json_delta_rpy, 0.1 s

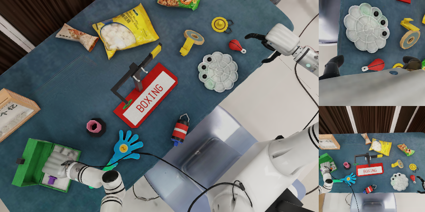R 286 -374 150, 35 41 -84, 91 4 40, 105, tips -2 71 141, -9 166 143, -18 69 92, -34 75 80, -51 77 69. L 475 427 22, 0 -6 -100, 91 41 -2, 14, tips -3 100 113, 16 116 144, 20 69 88, 37 74 78, 53 77 69. Camera 256 158 1052, 13 -14 -98, -69 -73 1

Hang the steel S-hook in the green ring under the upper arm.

{"left": {"position": {"x": 0.1, "y": -0.2, "z": 13.1}, "grip": 0.00}}
